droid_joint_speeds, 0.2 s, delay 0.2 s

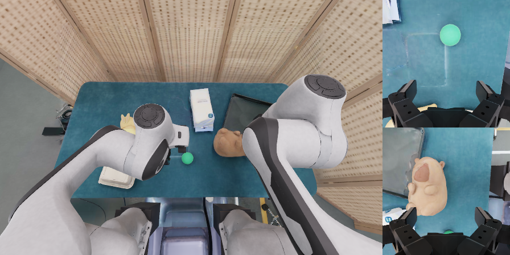R joints -1 -40 0 -154 0 112 45, 326 -254 300, -3 0 -100, -100 2 3, 85. L joints -11 -30 -19 -159 -12 132 25, 316 76 216, 2 0 -100, -100 -1 -2, 85. Camera 156 -14 857, 37 -1 -93, 2 -100 1

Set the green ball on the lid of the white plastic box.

[0.00, 0.00, 0.00, 0.00, 0.00, 0.00, 0.00, 0.00, -0.01, 0.42, -0.25, 0.02, 0.03, 0.40, -0.27, 0.00]
